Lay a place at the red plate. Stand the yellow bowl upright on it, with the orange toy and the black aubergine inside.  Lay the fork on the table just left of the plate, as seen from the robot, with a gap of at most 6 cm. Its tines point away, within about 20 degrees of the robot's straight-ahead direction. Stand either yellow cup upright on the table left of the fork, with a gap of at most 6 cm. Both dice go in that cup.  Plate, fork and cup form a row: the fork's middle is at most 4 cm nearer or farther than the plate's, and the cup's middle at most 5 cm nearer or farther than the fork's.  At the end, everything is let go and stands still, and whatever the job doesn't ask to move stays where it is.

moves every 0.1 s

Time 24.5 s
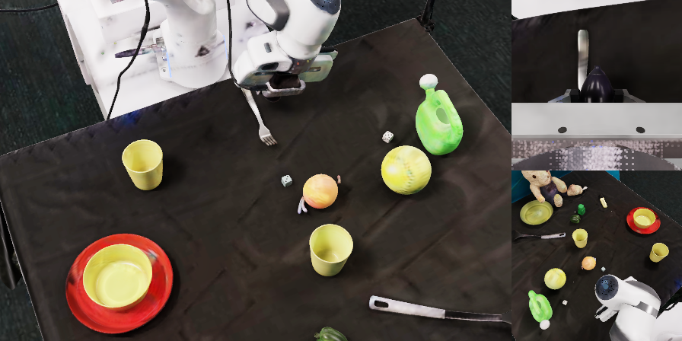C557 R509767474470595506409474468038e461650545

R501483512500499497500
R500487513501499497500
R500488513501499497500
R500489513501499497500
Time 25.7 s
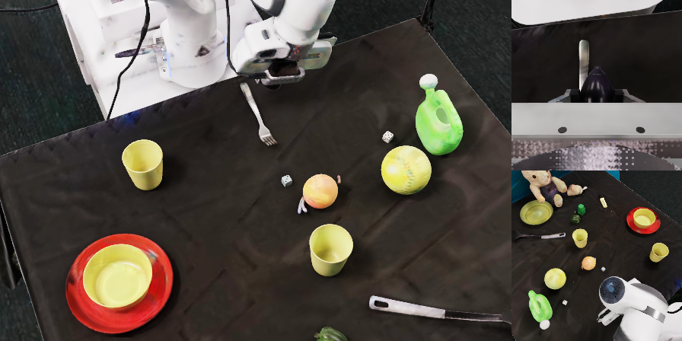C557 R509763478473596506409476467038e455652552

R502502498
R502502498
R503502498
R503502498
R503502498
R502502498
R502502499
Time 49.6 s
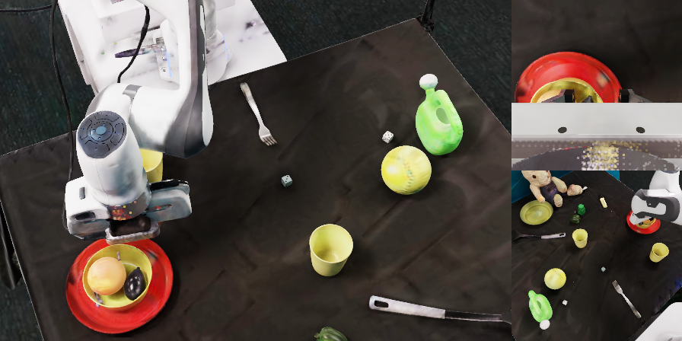C557 R450758388501600501402501480048e466656494

R529493556499498504489
R530493556499498504494
R531492556499498503500
R532492556498498503500
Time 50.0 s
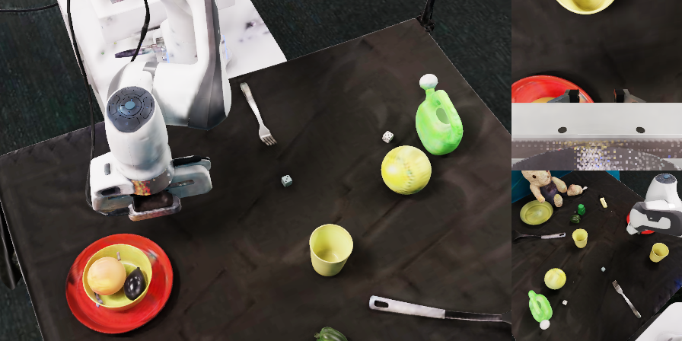C557 R458758400500600502402501478040e466652504

R531492555498498503500
R530492555497498503500
R530493555497498503500
R529494555497498504500
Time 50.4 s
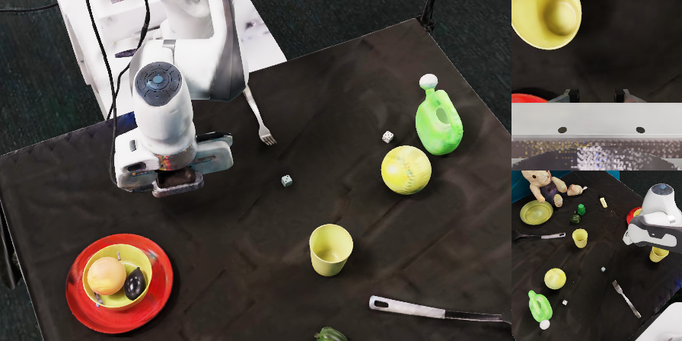C557 R467757411500600501403500476040e465650515

R528495555497498504500
R528499554497498504500
R527502553497498503500
R527505552497498503500
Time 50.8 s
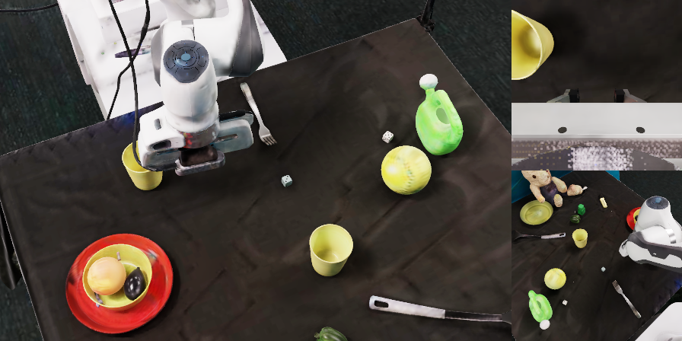C557 R476759423499600502404500473040e465648524

R526506552497498503500
R525507551497498504500
R525507551497498504500
R525507550496498504500
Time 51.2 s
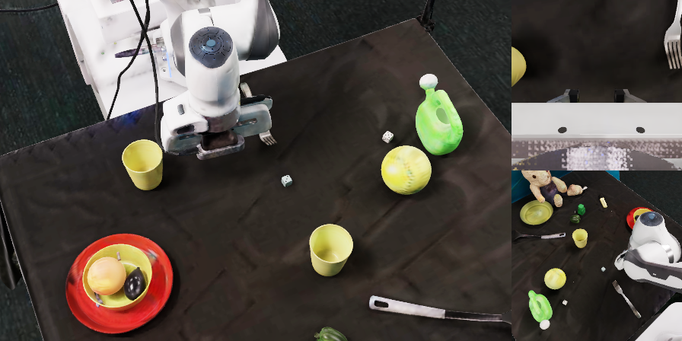C557 R484762434498600502404499471040e464648530

R524507550496498504500
R524507550496498503500
R523507550496498503500
R523506550495498503500
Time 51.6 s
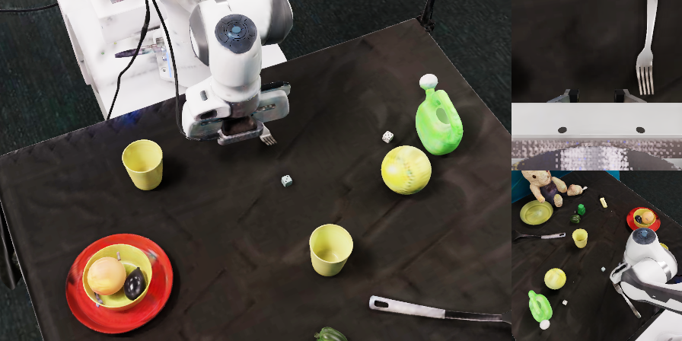C557 R492766445497600502405498469040e463648536

R522506548495498503500
R515503539495499502500
R512502535496500501500
R509502531496500501500
